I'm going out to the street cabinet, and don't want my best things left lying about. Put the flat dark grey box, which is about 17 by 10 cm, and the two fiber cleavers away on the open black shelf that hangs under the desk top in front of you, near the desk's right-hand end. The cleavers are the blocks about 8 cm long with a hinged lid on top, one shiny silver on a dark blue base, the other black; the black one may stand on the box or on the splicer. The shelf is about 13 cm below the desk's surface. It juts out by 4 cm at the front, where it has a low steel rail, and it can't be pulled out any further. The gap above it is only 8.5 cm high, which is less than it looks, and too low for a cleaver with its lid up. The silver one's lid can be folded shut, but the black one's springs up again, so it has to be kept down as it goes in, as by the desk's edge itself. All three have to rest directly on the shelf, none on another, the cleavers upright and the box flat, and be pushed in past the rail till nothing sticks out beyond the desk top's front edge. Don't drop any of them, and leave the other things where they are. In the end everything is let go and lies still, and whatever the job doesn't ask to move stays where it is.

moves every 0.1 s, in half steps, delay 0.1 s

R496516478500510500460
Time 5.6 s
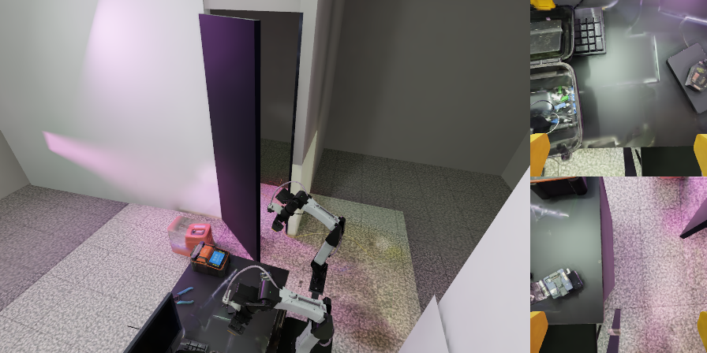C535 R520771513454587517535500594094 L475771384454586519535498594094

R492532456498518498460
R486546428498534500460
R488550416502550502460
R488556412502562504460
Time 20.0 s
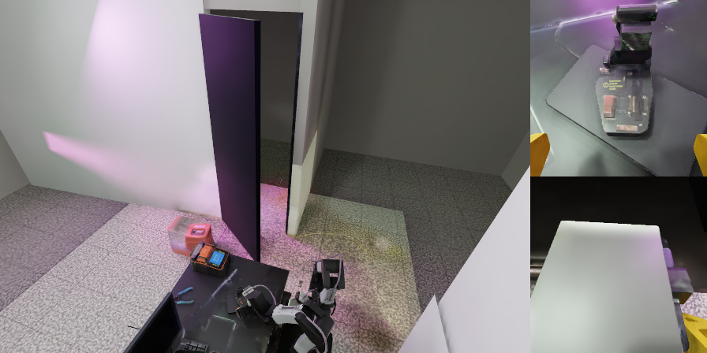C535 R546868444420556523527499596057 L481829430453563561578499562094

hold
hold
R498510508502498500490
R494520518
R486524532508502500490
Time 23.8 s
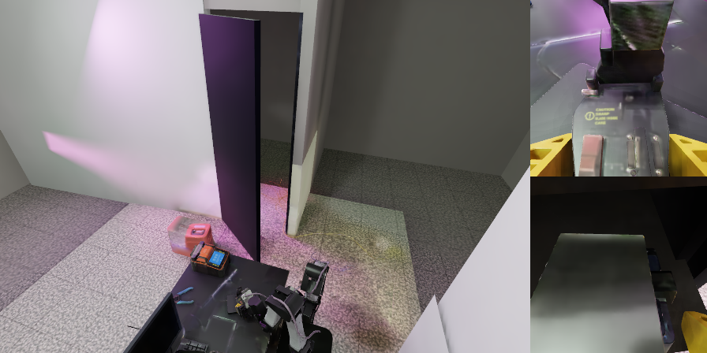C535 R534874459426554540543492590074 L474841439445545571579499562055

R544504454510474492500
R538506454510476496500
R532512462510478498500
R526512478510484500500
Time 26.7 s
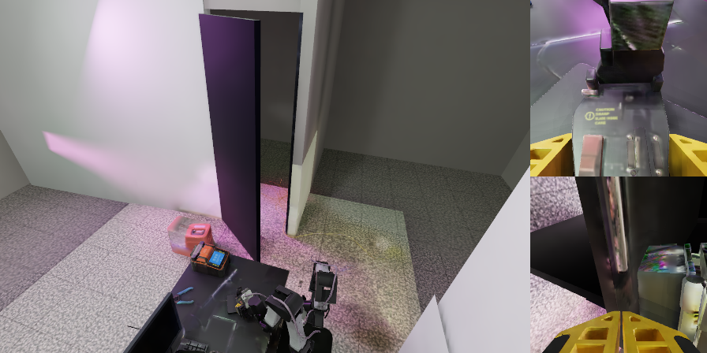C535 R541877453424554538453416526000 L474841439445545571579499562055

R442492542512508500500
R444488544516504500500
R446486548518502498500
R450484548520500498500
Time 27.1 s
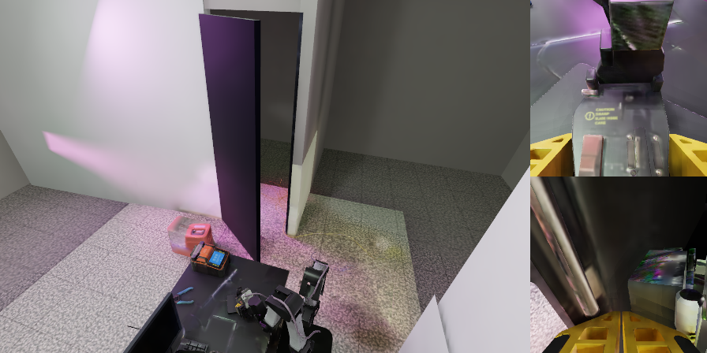C535 R532878458428555542456417533000 L474841439445545571579499562055

R454486544520500498500
R468488528518500498500
R484490520518498498500
R492490514512498500500
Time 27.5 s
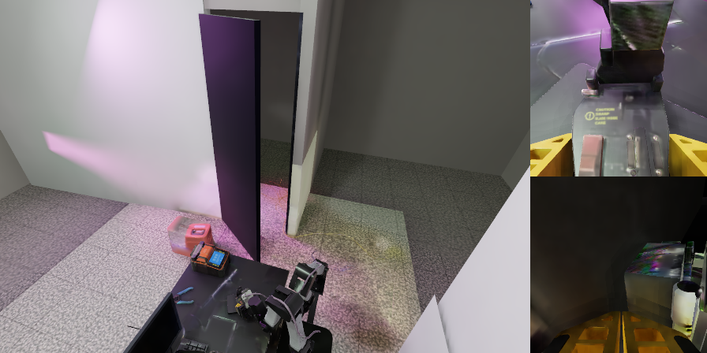C535 R526878462430554546455416531000 L474841439445545571579499562055

R494490512510500502500
R494490512508500502500
R492490512506502504500
R494492512506502504500
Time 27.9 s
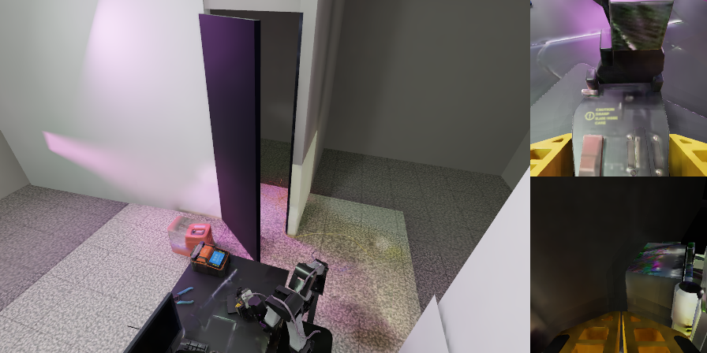C535 R526877463430554546454416528000 L474841439445545571579499562055

R496494508
R498496504
hold
hold
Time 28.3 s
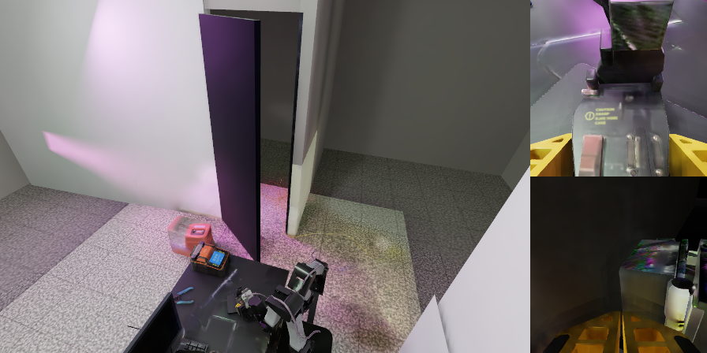C535 R525877464429552548455414526000 L474841439445545571579499562055

hold
hold
R522498484498496500540
R542494468500492502540
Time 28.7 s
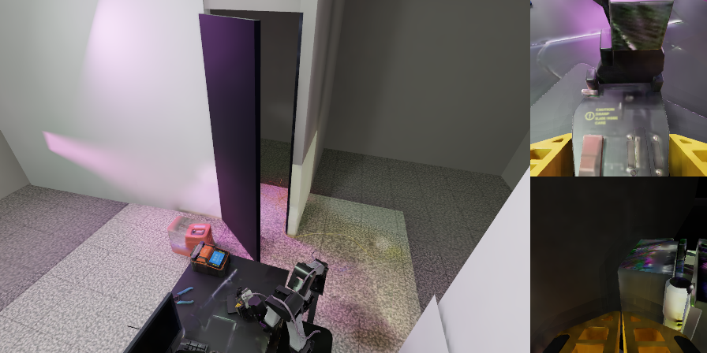C535 R525876464429551548455414525008 L474841439445545571579499562055

R566490440496488508540
R586502414482484504529
R576488400468490504518
R562466396460494508500
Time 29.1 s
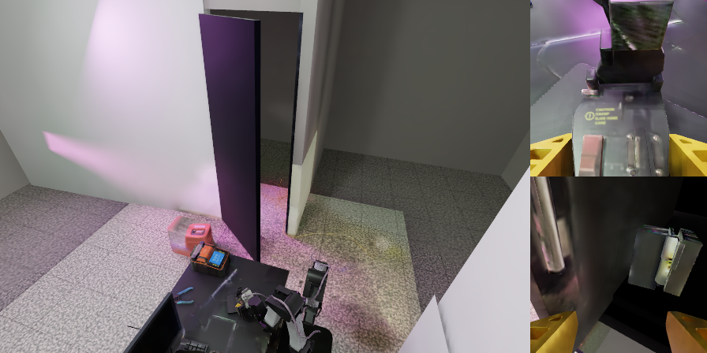C535 R536872459422543546454411505056 L474841439445545571579499562055

R538432402458498508500
R520408400458496506500
R506400432452504500500
R500400466448508494500
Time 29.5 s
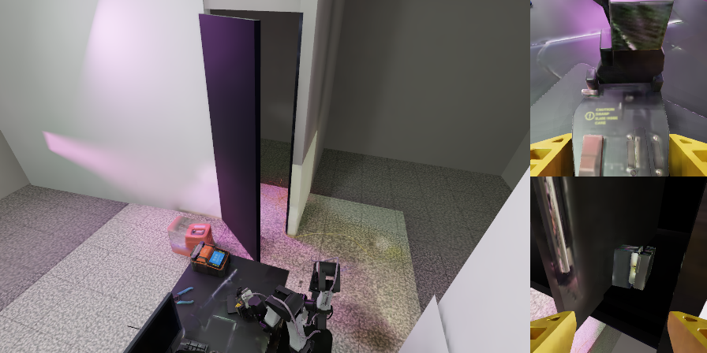C535 R540859446418544536458410512057 L474841439445545571579499562055

R500410508448514490500
R498424538454518484500
R500436550458518482500
R500438550458516480500
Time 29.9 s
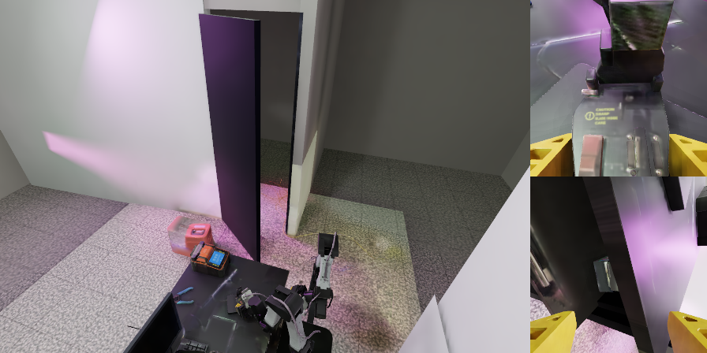C535 R539843447420553528460418541057 L474841439445545571579499562055

R500442548458516480500 L500474500
R498448546458516480500 L500448500
R494458544460516478500 L512416500500498502490
R490466544460514478500 L518386504504496508490
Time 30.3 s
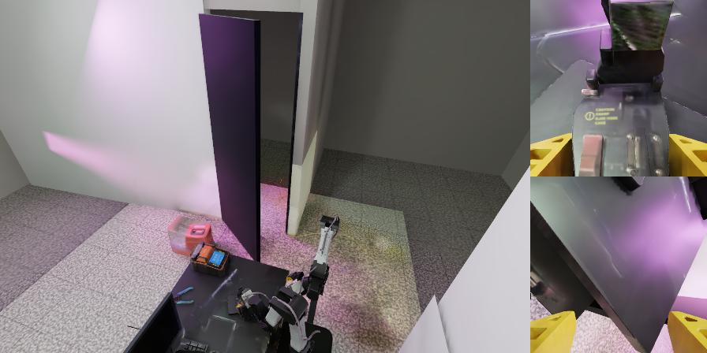C535 R536832455425562524463432563057 L475841438447549569579498562055

R484474542462514476500 L550386504508492512490
R480476536462512478500 L578404502510488510490
R476476528460510478500 L602436490506482504490
R468466518454508484500 L604456478502476500490
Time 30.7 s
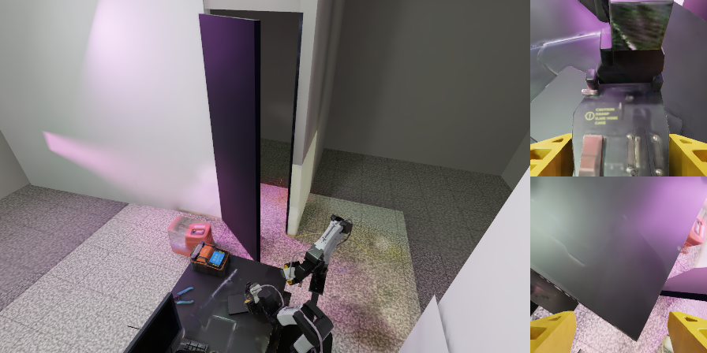C535 R532827469437573526475449582057 L490829437448553567579500561055

R460458512450506488500 L596454474504468502490
R458456508448506490500 L588450474508464504490
R454454504448506494500 L582458476512458504490
R452454504448506496500 L578462478516454506490
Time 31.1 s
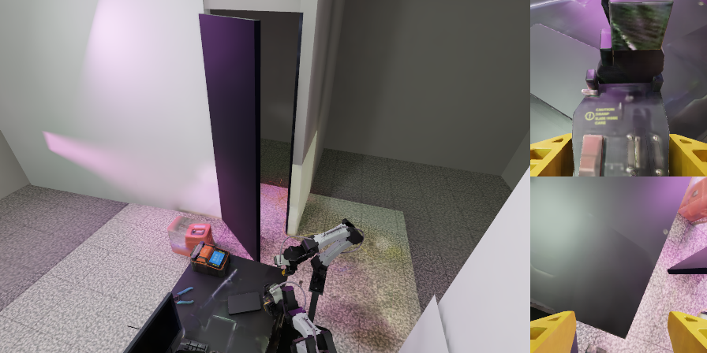C535 R527822480446581521489468594057 L513830432449562560578504562055

R454458502450504498500 L576458488524450508490
R456456500454504500500 L574450502534446508490
R464458490460500502500 L578454510542446506490
R468460486464498504500 L586464516548446502490
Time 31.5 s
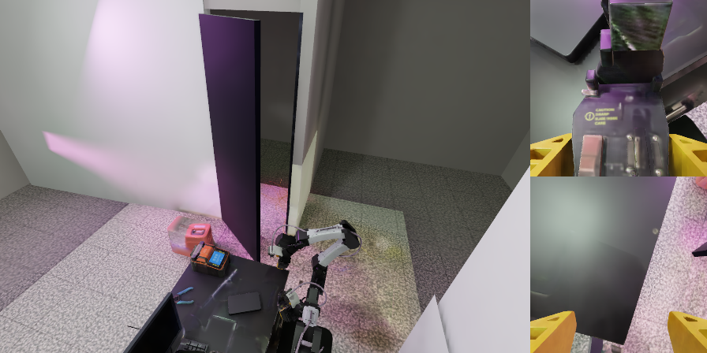C535 R521820486454588512501486599057 L530834424440566545571518568055

R476466480474494506500 L570498524554454500490
R482470476480492508500 L556534530558462498490
R488472472486490508500 L524566520548472502490
R490474476488492508500 L506580518540482504490
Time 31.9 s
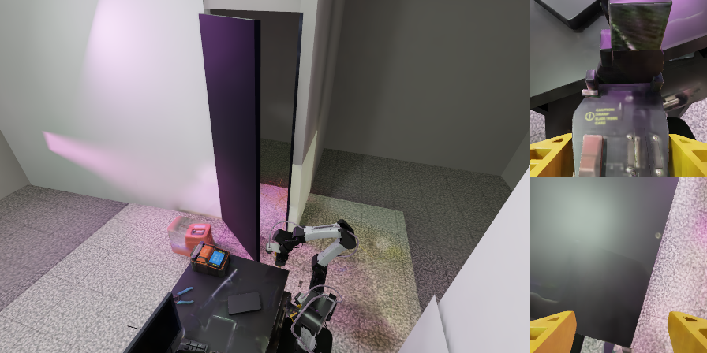C535 R519818487455589506503495600057 L541840424430560539557513581055

R488472478488492508500 L486582508530490512490
R488472478488492508500 L470584494518494520490
R490478480490494508500 L464574490514496524490
R494488486494496506500 L460564488514496524490
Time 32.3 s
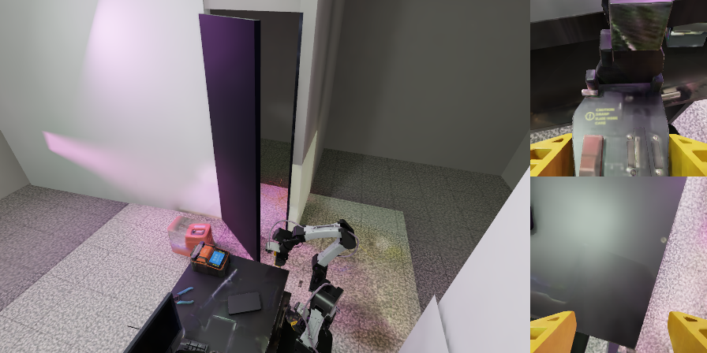C535 R518816486453588503502498600057 L541859424428556541550502586055

R498492492 L462544490514498522490
R500494496 L464532492512498522490
R500494498 L474508500510500520490
R500496500 L482494506510502516490
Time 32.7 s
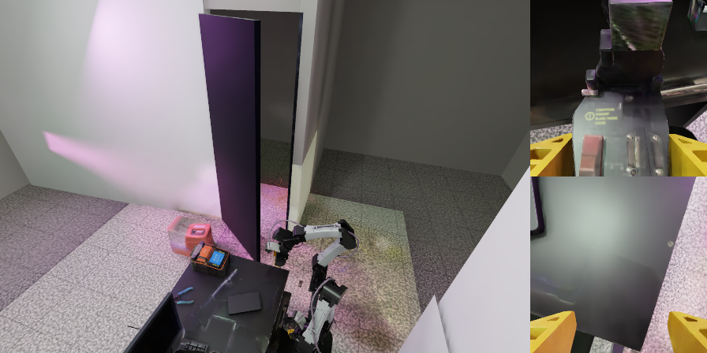C535 R517815484452588500500500600057 L537870420424551540548503588055

L490484514512502512490
L490482512510502514490
L488482510508502514490
L488484510508502514490
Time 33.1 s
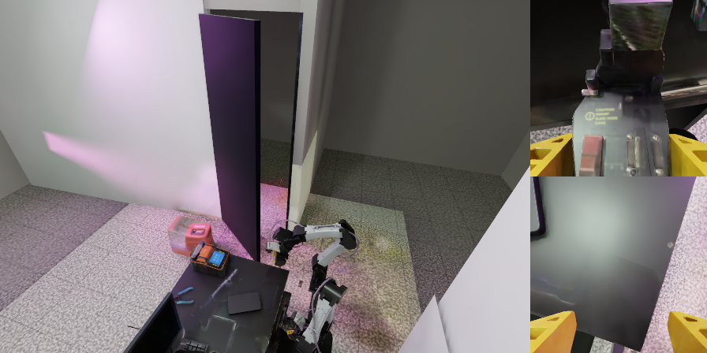C535 R517815484451587500500500600057 L536870420424550541548501588055

L490486508506502512490
L494490508504502508490
L498492506504502506490
L500496504
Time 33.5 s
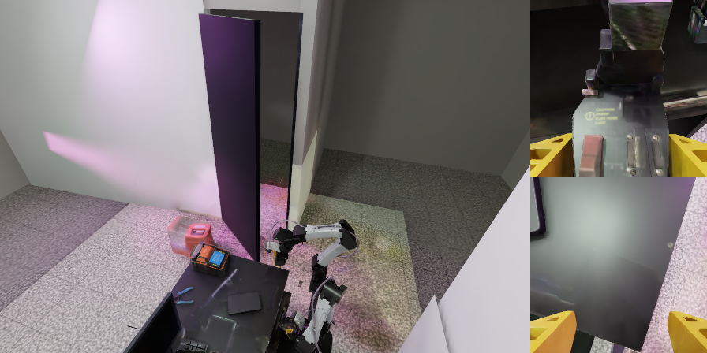C535 R517815484451587500500500600057 L535869421422546543548502587055

hold
L504502504
L504502502
hold
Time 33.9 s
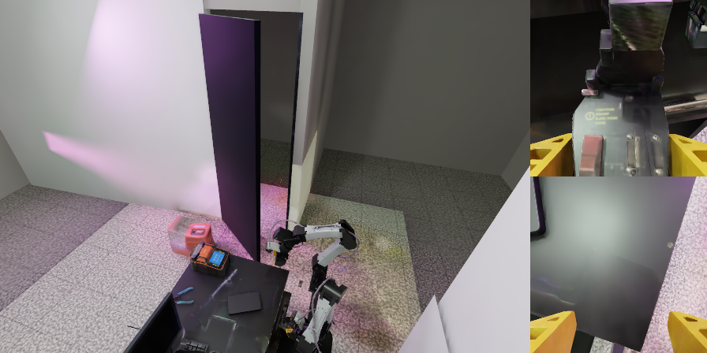C535 R517815484451587500500500600057 L535868422421544543549501587055

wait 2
R480506486500498498500 L494516494500498502490
R460512470 L486530490502496504490
R428522448500496496500 L468528484502486504490
R412532438500498492500 L454516484504478502490
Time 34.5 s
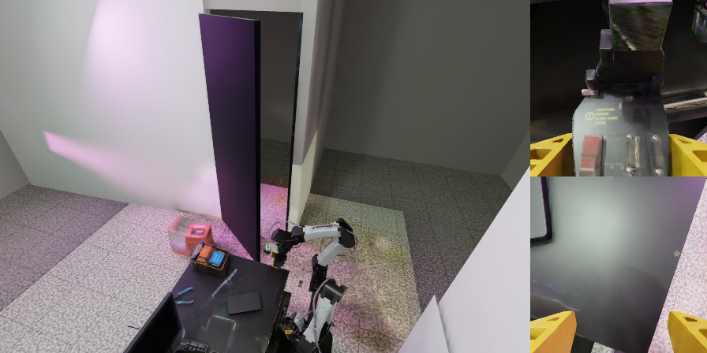C535 R513815481451587498497500600057 L533871420420542542548504588055

R404536432502498490500 L444506484506470500490
R402536432502500492500 L440502482504470500490
R400534432502502492500 L440500480502468502490
R398534432502502492500 L442498480498470502490
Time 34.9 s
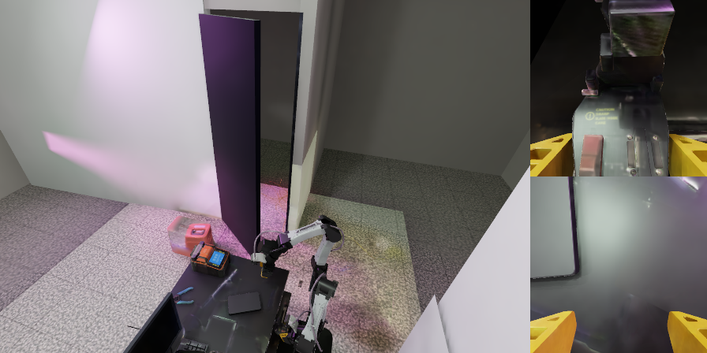C535 R497820469455589496491500600057 L525873418414542529532500595055

R396536430502500494500 L448502482496474504490
R398538430502500494500 L456506486496478502490
R400540428502498494500 L474516494498488502490
R400544428504498492500 L488522500
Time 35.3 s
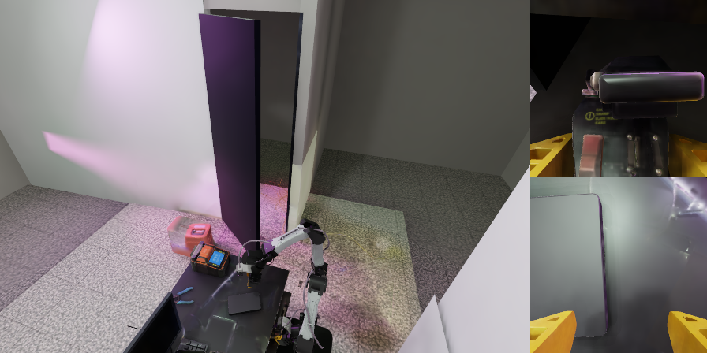C535 R481824458457590495489500599057 L517874415410542515517501599055

R404546428504498490500 L496516500
R406550428504496490500 L498506500
R416548436504496492500
R424546442504498492500
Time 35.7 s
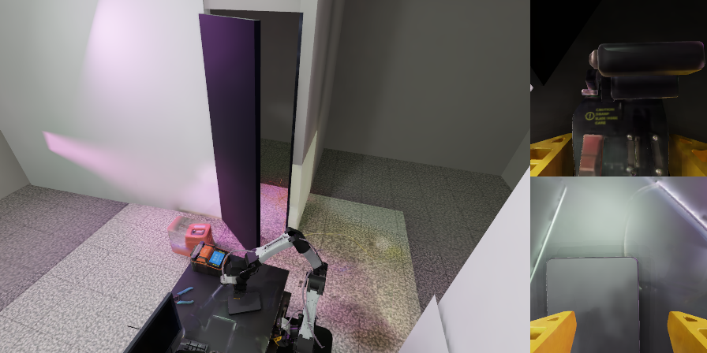C535 R463828445460591494485500599057 L516877415410542513514501599055

R442542454504498492500
R452540460502500494500
R476536476
R492534488
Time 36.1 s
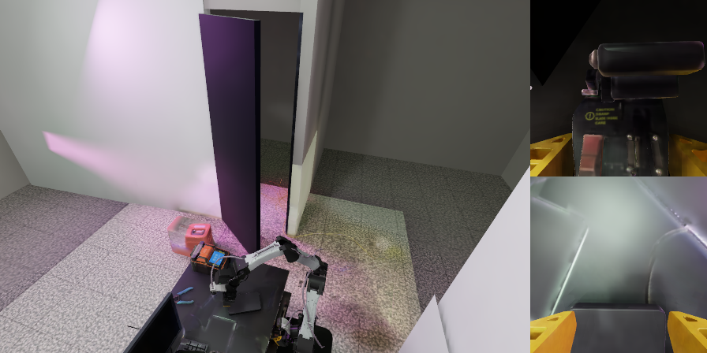C535 R450831436461592493483500598057 L516877415410542513515501599055

R504532496504500494500
R506532496504500494500
R506534496504500494500
R506534496504500494500
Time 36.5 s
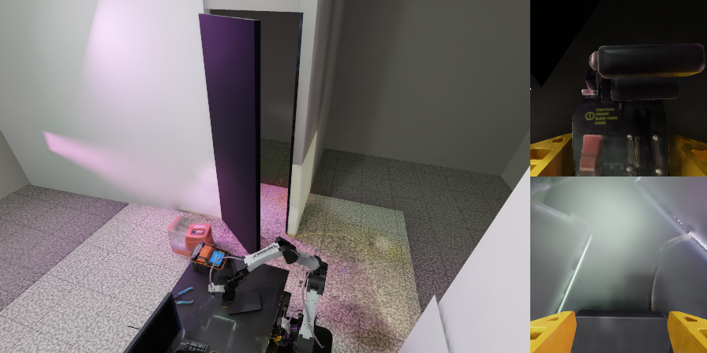C535 R449831436461592493483500599057 L515877415410541513515501599055

R504530498504500494500
R504522498
R502510500
hold
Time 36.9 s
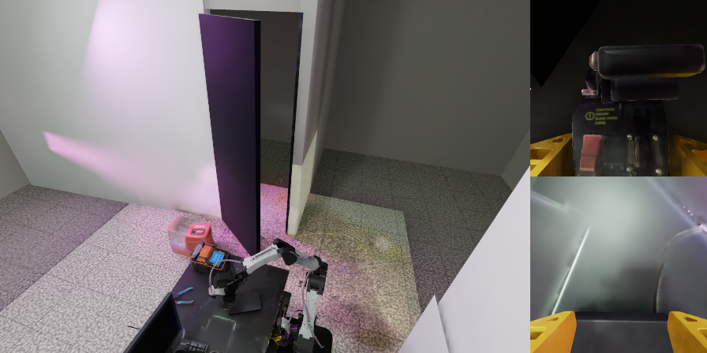C535 R450835435464593495482499598057 L515877415410541513515501599055

hold
hold
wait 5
L500500500500500500518
L500500500500500500518
